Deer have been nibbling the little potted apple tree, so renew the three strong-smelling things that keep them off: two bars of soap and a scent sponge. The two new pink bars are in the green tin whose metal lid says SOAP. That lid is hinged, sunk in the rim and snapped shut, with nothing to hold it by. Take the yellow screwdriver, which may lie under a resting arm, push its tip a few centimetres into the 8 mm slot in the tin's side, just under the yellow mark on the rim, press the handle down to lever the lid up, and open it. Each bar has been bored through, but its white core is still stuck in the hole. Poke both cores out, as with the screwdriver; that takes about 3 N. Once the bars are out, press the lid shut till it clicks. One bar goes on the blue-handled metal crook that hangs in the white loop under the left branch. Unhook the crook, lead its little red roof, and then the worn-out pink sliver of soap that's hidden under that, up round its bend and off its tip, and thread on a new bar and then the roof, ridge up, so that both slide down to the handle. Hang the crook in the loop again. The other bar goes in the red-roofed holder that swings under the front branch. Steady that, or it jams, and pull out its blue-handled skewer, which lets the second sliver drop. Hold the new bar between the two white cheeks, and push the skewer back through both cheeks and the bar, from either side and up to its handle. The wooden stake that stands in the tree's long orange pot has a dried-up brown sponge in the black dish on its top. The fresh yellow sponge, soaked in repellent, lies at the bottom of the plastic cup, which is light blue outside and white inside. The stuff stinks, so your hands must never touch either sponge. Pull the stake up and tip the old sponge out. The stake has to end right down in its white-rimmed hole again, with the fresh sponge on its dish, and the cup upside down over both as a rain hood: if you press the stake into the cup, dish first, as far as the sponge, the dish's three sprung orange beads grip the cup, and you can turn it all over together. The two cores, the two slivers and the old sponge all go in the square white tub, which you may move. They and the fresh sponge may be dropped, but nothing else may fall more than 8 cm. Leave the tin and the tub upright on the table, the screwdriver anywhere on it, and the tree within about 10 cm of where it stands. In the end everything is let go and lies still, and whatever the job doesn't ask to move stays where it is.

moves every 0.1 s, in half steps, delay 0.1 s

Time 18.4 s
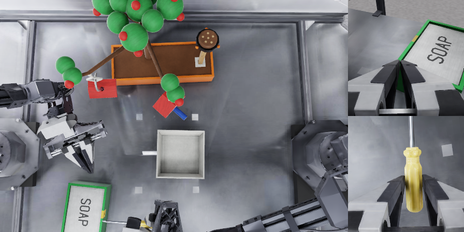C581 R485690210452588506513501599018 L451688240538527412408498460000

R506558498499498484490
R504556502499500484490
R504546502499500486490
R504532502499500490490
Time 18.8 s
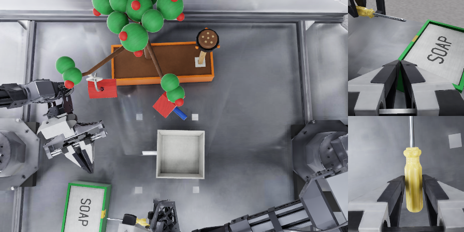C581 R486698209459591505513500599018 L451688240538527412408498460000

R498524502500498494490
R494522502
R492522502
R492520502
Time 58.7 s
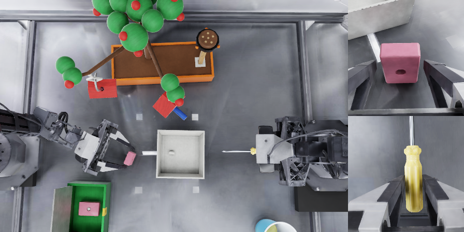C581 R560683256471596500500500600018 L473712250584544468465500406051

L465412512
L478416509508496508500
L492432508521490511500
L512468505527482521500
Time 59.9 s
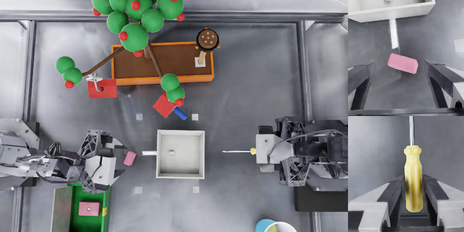C581 R560683256471596500500500600018 L471697249561579505494511401051

L435472403491488551500
L431466401493494550500
L427466400493498552500
L425470402495500554500
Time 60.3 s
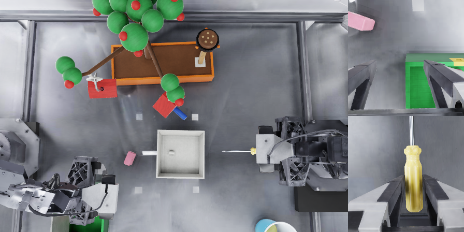C581 R560683256471596500500500600018 L460694233532595504499505400051

L425474404495502558500
L444504429496502544500
L463532450500502530500
L483536471501500518500
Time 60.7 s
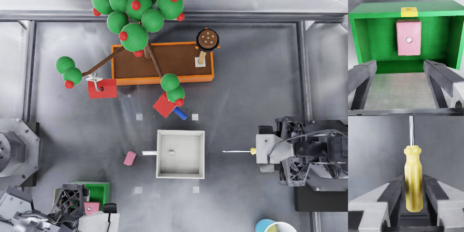C581 R560683256471596500500500600018 L447692217500600501497501400051

L491526478501500512500
L497510484
L501502490
L504496492
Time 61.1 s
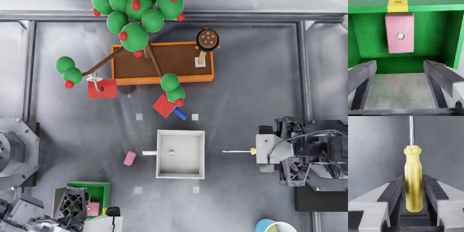C581 R560683256471596500500500600018 L444698214490600501497501400051

L504494494
L504494494
L504494494
L504494494
L504494494
L502496494
L502498496
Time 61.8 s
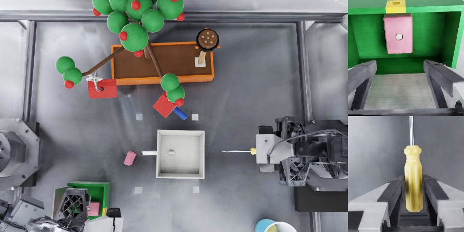C581 R560683256471596500500500600018 L444697214491600501497500400051

hold
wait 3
L502528504
L504554506500496500500
L500552508
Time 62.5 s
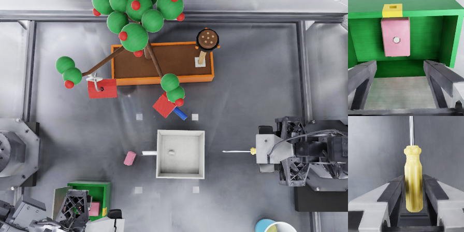C581 R560683256471596500500500600018 L445699213491600500497500400051

L497550510
L495548512
L495546510
L495536512
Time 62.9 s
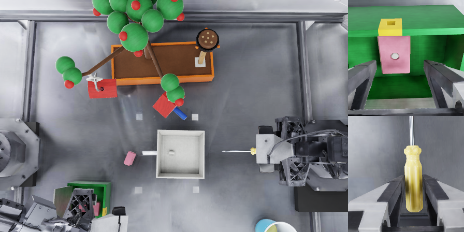C581 R560683256471596500500500600018 L446707213492600500498500400051

L493530510
L491526510
L491524510
L491524510
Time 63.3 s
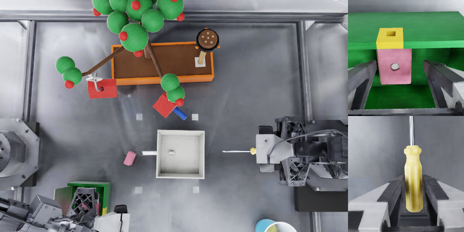C581 R560683256471596500500500600018 L447712213492600500499500400051

L491524510
L491524510
L493520510
L491514510
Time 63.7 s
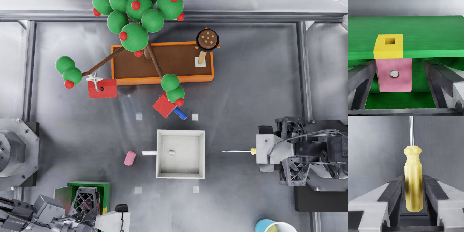C581 R560683256471596500500500600018 L447715213492600500499500400051

L491508510
L489506513
L489506513
L491506512
L491506510
L491504510
L491504510
L491504510
L491506510
L491506510
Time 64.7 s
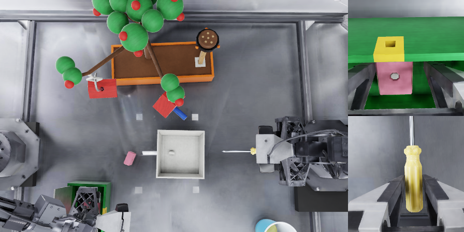C581 R560683256471596500500500600018 L446716213492600500499500400051

L494504508
L494502508
L494502508
L496502506
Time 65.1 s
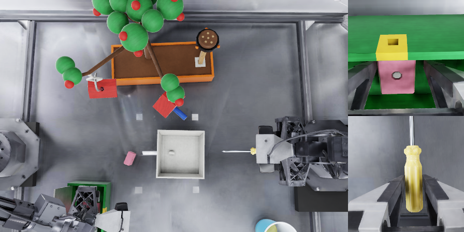C581 R560683256471596500500500600018 L446716213491600500499500400051

L496502504
L496502504
L498500504
L498500502
L498500502
L498500502
L498500502
L498500502
L498500502
hold
L498500502500498500474
L498500502500498500474
L498500502500498500485
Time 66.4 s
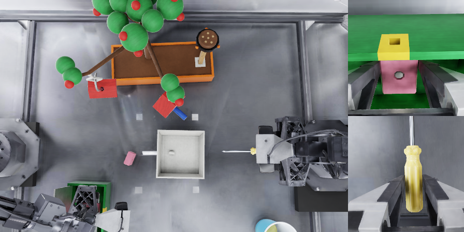C581 R560683256471596500500500600018 L446716214491600501499500400039

L498500502500500500489
L498500502500500500489
L498500502500498500489
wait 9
L502488500
L500476500
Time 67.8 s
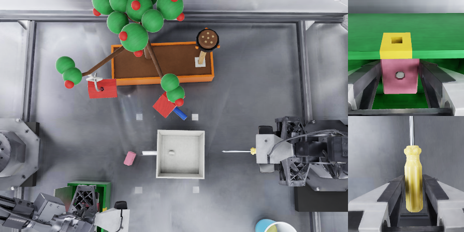C581 R560683256471596500500500600018 L445716214491600501499501400038

L502450498
L508428496
L518404495498500494490
L524388497496498492490
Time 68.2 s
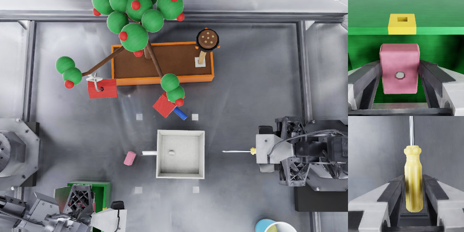C581 R560683256471596500500500600018 L444709215489599501500501400038

L559406517489488475490
L592428537482478459490
L619450554479474449490
L625462560481476447490
